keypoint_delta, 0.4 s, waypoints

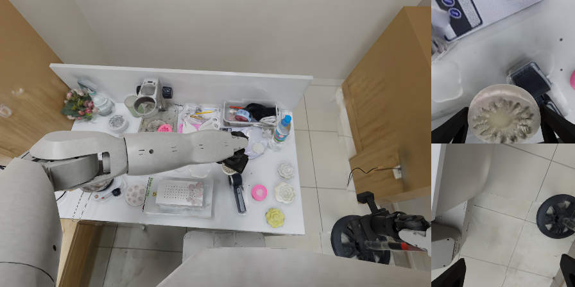R 512 801 41, -4 99 15, 96 -1 28, 89. L 63 812 258, 0 100 0, 89 0 -46, 65. Base. Head 0 66. Camera 936, 0 92 40, 100 -1 0

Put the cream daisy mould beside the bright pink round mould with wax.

R500500500496500499504500501 L623557507461500514540500488 B500500500 E500500
